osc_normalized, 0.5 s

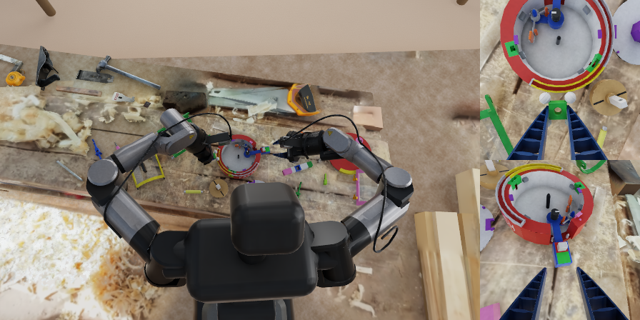R 414 -144 52, 14 71 -68, 98 -3 17, 40. L 380 119 98, -1 -32 -95, -97 -23 8, 22. Camera -14 33 1271, 30 -2 -95, -5 -100 1

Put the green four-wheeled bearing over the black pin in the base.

[0.000, 0.000, 0.000, 0.000, 0.000, 0.000, 0.20, 0.009, -0.046, -0.022, 0.013, 0.001, 0.013, 1.00]
